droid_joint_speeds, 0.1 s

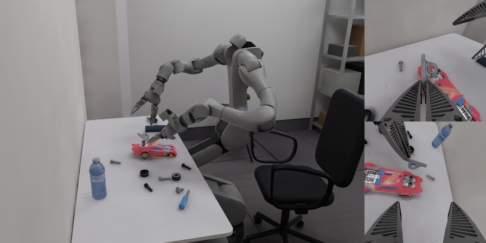R joints -46 -62 -48 -136 3 -48 45, 531 -45 184, 46 48 -75, 85 1 53, 119. L joints 105 57 -2 -138 -65 45 12, 481 134 122, 67 -44 -60, -50 -86 9, 9. Camera 485 1786 829, -10 -93 -34, -99 10 0

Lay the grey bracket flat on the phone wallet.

[0.00, 0.00, 0.00, 0.00, 0.00, 0.00, 0.00, 0.01, -0.91, 0.05, 0.87, 0.06, 0.95, 0.03, -0.81, 1.00]
